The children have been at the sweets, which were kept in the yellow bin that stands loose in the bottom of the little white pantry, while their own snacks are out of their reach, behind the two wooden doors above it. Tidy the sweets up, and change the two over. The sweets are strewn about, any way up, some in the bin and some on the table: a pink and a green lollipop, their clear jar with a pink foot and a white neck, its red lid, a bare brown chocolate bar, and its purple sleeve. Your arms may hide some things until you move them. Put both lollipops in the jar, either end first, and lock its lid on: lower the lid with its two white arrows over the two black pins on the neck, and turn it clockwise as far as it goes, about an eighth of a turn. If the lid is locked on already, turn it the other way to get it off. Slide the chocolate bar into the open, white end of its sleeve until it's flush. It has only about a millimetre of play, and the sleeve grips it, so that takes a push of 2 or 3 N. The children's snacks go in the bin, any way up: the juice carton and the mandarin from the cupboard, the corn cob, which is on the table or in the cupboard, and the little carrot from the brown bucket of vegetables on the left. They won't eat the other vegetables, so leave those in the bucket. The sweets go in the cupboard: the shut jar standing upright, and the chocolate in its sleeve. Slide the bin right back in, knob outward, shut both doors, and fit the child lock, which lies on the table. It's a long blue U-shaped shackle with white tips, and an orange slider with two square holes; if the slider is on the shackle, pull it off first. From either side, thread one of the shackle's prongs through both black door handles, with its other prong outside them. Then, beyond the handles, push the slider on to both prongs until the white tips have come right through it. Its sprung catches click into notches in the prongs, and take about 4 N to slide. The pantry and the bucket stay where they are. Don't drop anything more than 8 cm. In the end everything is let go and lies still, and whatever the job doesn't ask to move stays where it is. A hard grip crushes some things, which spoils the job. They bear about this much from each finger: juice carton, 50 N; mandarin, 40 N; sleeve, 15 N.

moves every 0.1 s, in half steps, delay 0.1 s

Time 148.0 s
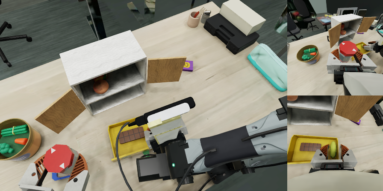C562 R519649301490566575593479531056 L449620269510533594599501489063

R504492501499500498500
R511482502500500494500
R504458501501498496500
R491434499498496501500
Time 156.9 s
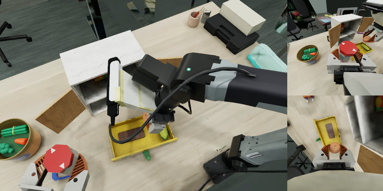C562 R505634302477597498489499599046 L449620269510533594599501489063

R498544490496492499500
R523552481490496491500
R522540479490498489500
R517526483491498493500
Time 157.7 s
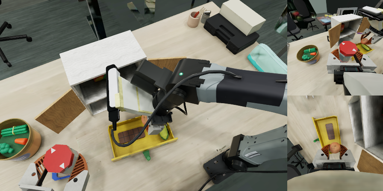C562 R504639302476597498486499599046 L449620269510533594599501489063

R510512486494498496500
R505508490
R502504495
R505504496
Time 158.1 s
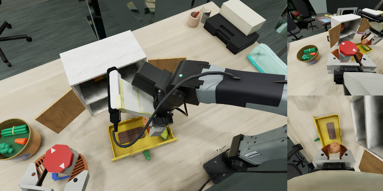C562 R505640301477597496486501599046 L449620269510533594599501489063

R505504496
R503504497
hold
hold
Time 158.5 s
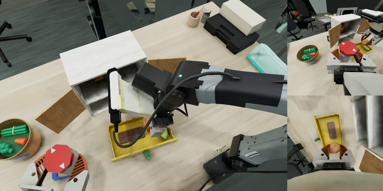C562 R505641301478597495485502599046 L449620269510533594599501489063

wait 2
R495506504501500504504
R492514507502500506500
R492530507
R493540505
R503542503500498500500
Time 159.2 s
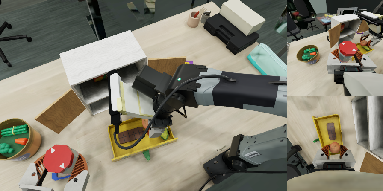C562 R504645301476597496485500599046 L449620269510533594599501489063

R507536502499500498500
R505522502499500498500
R503512501
R499506504
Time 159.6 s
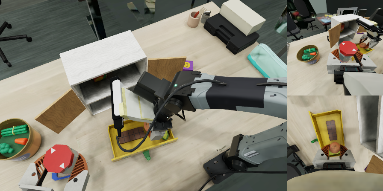C562 R506650300479598495484502599046 L449620269510533594599501489063

R498502505
R494498506501500502532
R494498506501500502532
R494496506501500502518
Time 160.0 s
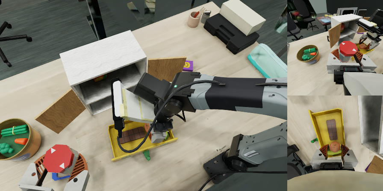C562 R506651300479598494484503599077 L449620269510533594599501489063

R494494506
R494494506
R493494505
R500486500500500500500
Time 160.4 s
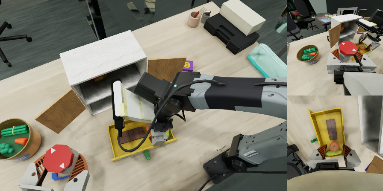C562 R506651300479598494484503599077 L449620269510533594599501489063

R508478497499500496500
R501450504502506499500
R488422515508510504500
R446402545527528522500
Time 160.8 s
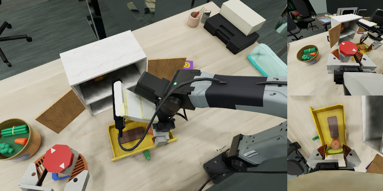C562 R508647299484598492485506599077 L449620269510533594599501489063

R414394568545546535500
R385396580562570554500
R373402583568586565500
R396416570563596573500
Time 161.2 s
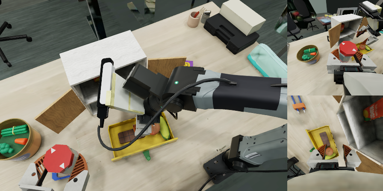C562 R483629309452582530516475595077 L449620269510533594599501489063

R432438563556600573500
R472472557543596572500
R493488556536592570500
R513492559529584568500
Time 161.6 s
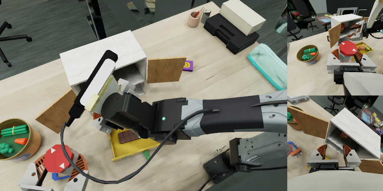C562 R470621314440549563559474576077 L449620269510533594599501489063

R519492559524578566500
R523504558518568555500
R520516554513558546500
R509524554508544527500
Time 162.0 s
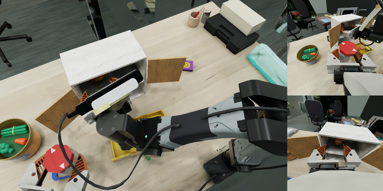C562 R467620321450520585586496551077 L449620269510533594599501489063

R497522556505532515500
R488502560503522509500
R485494565502514506500
R491490550501510504500
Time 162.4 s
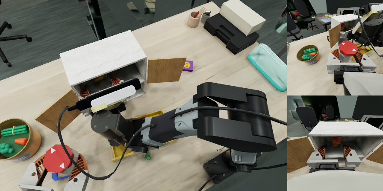C562 R464625331460516590591499541077 L449620269510533594599501489063

R492492537501508502500
R495494517
R496494506
R497496503
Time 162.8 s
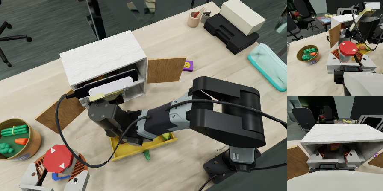C562 R464625334461516591592499539077 L449620269510533594599501489063

R499496503
R499496503
R499496503
R499496503
hold
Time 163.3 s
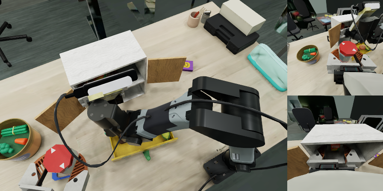C562 R463624334461516591592499539077 L449620269510533594599501489063

R503498501
R504500501
hold
hold
